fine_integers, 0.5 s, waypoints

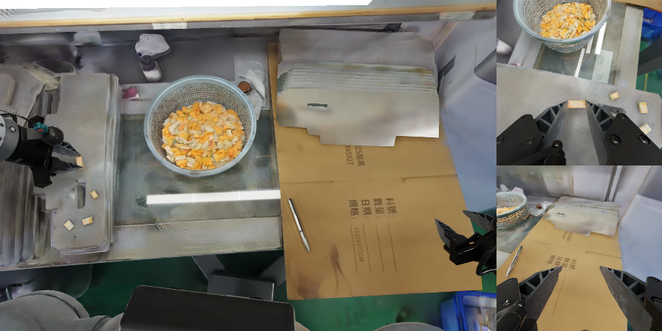R 254 -407 170, 66 26 -71, 38 -93 1, 59. L 296 371 148, 15 -32 -94, -92 -40 -1, 27. Camera 95 -22 824, 33 4 -94, 11 -99 0
25448,-40670,17042,-27270,-5358,-11303,5942,29627,37150,14818,24368,-16068,4512,2679

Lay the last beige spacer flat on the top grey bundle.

25449,-40684,17059,-27281,-5362,-11293,6002,29570,38490,13256,24418,-16029,4251,4181
